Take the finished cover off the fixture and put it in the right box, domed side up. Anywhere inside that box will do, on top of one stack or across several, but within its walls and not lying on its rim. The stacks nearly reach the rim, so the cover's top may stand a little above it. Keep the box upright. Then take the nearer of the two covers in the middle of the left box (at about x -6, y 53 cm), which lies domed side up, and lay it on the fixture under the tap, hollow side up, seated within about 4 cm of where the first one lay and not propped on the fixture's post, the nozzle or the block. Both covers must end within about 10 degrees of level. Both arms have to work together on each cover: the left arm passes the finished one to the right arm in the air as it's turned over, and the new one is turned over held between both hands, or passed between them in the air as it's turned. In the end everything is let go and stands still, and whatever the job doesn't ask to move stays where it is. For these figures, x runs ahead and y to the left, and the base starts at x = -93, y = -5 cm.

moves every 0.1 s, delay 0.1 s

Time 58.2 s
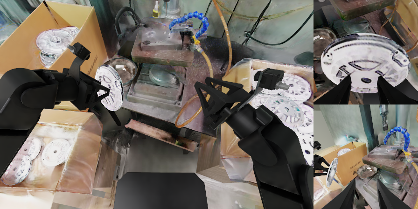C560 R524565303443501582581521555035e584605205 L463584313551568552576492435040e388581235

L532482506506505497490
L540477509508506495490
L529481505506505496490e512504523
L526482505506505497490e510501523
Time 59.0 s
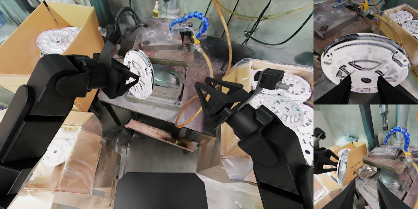C560 R524565303443501582581521555035e584605205 L486574316564556552566494425040e401588252

L528485509506504498490
L536481509506506495490
L527484507504504496490
L520488507503502498490
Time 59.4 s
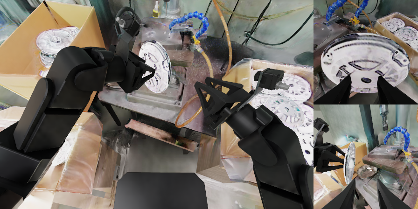C560 R524565303443501582580521556035e584605205 L497570319569550552562497421040e408590259

L519489507504502498490e511496518
L519488506504503498490e510496517
L515490505503503499490
L513491505502502499490
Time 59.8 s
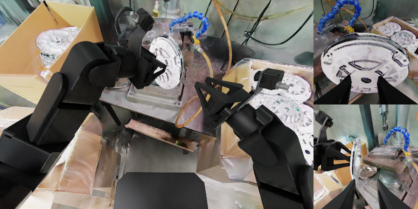C560 R524565303443501582580521556035e584605205 L503567320571548552559498420040e412590263

L511491505502501499490
L509492504503501499490
L509492503503501499490
L509493504
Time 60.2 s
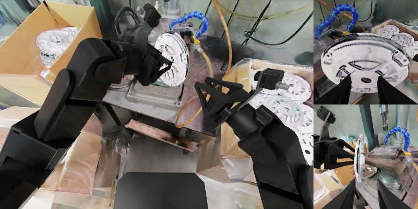C560 R524565303443501582580521556035e584605205 L506566321572546552559499419040e415590266

L509491504502501498490
L507492503
L503494503
L502495502
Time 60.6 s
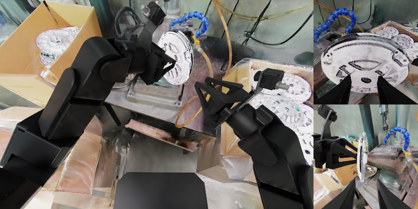C560 R524565303443501582580521556035e584605205 L508565321573545551558499419040e417591267

L502495503
L502495502
L502494502
L502495502
L501497501
hold
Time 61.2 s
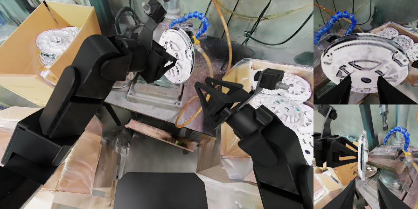C560 R524565303443501582580521556035e583605205 L508564322573544552558500418040e417590267

hold
R493496506500503501500
R487494511499505501500
R483489512499503504500
R488489513501502503500
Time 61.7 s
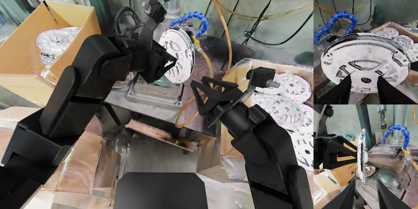C560 R521565305447502585583523551035e578607207 L508564322573544552558500418040e417590267

R492495512
R492499511
R495500510
R496500509
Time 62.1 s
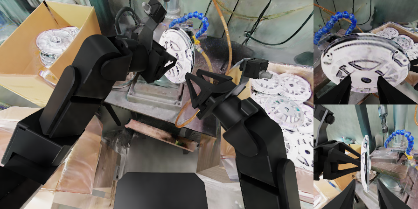C560 R519563308448501585583523551035e573609211 L508564322573544552558500418040e417590267

R495500510
R494500511
R496500510
R497500508
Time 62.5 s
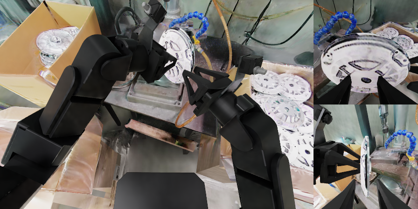C560 R518563310448501585583523551035e571609213 L508564322573544552558500418040e417590267

R497500507e491501506
R497499506500500500466e491501505
R499499506500501501466
R501500506500501500480
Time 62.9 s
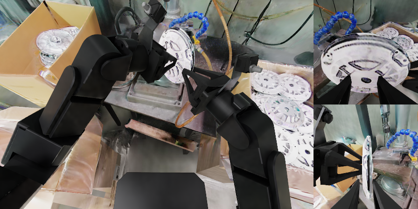C560 R517563311448502586584523550006e570610214 L508564322573544552558500418040e417590267

R498499504500500500495
R498499504500500501495
R498499504500500501495
R498499502
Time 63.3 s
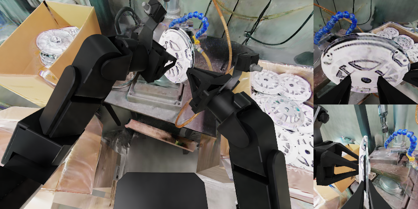C560 R517564311448502586584523550006e570610214 L508565322573544552558500419040e417590268

R498499502
R498499502
R498499502
R498499502
R498499502
R498499502
R498499502 L501498499
R498499502 L501498499500501500524
R498499502 L501499499500501500524
R498499502 L500499499500501500522
R500496500 L500500498500500500505
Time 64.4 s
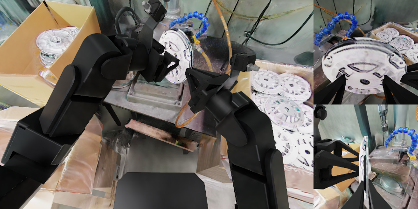C560 R517565312448503585583523550006e569610214 L508564322573544552558500418062e417590268

R501496500
R501497500
R501497500
R501497500 L488495492
R501498499 L476489485
R501498499 L468483482
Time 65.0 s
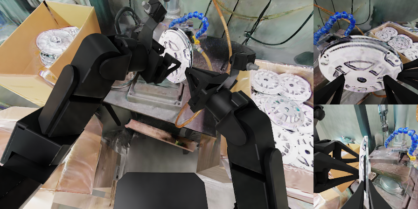C560 R517564312448502586583523550006e569610215 L506562320574544551556500417063e414589266

R501498499 L464489485501496500500
L463496486501494499500
L462499487501494499500
R499499501502501495495 L461501489501494499500
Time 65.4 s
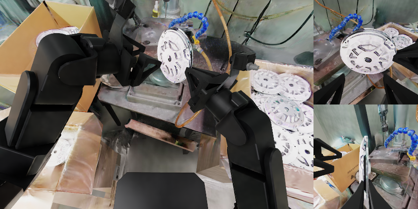C560 R517564312449503586584522549006e569610215 L490559315571542557562500422063e402587256

R498500502505501490495 L461500491502493499500
R496499503505500488495 L460503491501493500500
R495500504505501488495 L461502490501493500500
R496501505506501487495 L460502491501492500500
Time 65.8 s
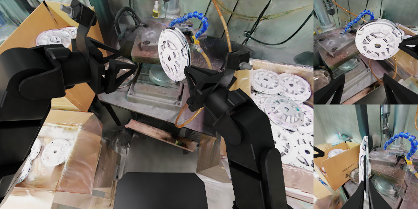C560 R516563313451503587587507548006e569610217 L477560313567540563569501427063e393584243

R496504504504500488495 L462502490501493499500
R497506505504501487495 L462503491501493500500e483488455
R497506506504501486495 L461503491500493500500e486487455
R495506505504500488495 L462501492501493499500
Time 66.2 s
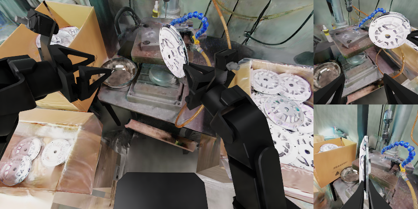C560 R515563314454505588588489547006e571610221 L463560310562536569575500433063e385579227

R497506506505501487495 L460503492501492500500
R497508506504501487495 L459504493500492500500
R496507506503501487495 L460505493499492500500
R496506507505502484495 L473504498499495501500
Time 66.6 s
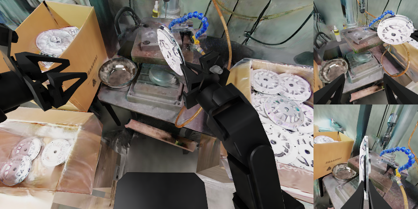C560 R514564316457505590586471543006e573609224 L450560307556533576580501440063e382574213

R495506507507502482495 L488503500
R495507507506501482495 L496501501e503503498
R495508508506502481495 L497501500e504504498
R496507509507502481495 L497499502
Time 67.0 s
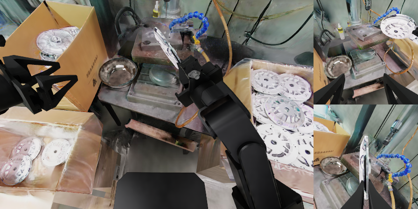C560 R512564318462505592577446535006e574609230 L447561306555535576581501441063e381573209

R494508508506502482495 L497500501
R496508508506502481495 L498500501
R495507507506502481495 L498499501
R495507509507502481495
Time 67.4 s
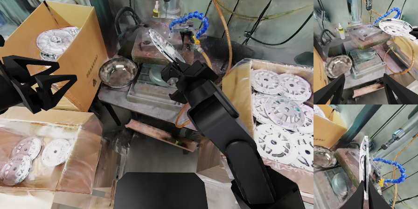C560 R511565320467505594561425525006e576608236 L447561307555535576581501441063e382573209

R492508509506502482495
R488511512505503480495
R484511514504504480495
R478512517504505481495 Le504505499
